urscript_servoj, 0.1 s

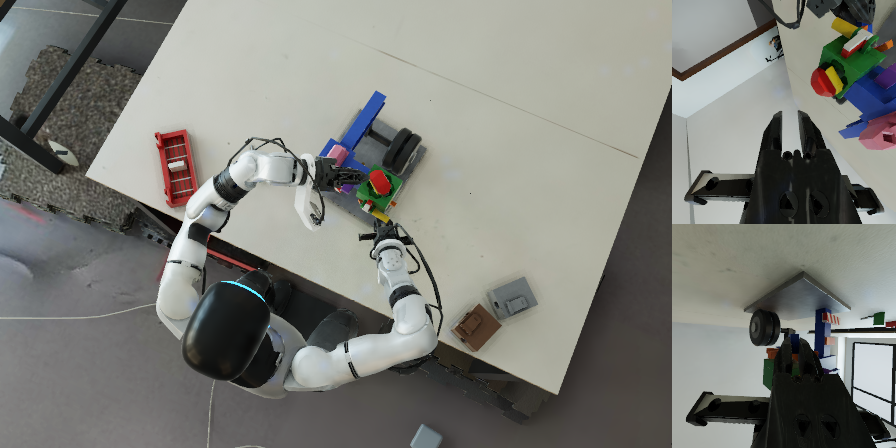R joints -95 -67 129 -8 -76 14 6, 362 -129 93, 69 40 -60, -51 86 -2, 10. L joints -82 27 -31 27 34 -41 -50, 374 -68 279, 43 -80 -41, 19 52 -83, 20. Camera 27 -169 1398, 21 9 -97, 41 -91 0
servoj([-1.6617, -1.1632, 2.2576, -0.1440, -1.3178, 0.2423, 0.1099]) # right
rq_move(225) # right
servoj([-1.4358, 0.4783, -0.5349, 0.4777, 0.5903, -0.7099, -0.8666]) # left
rq_move(195) # left

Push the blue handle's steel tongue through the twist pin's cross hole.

servoj([-1.6477, -1.1580, 2.2716, 0.0335, -1.3791, 0.2330, -0.1652]) # right
rq_move(255) # right
rq_move(193) # left
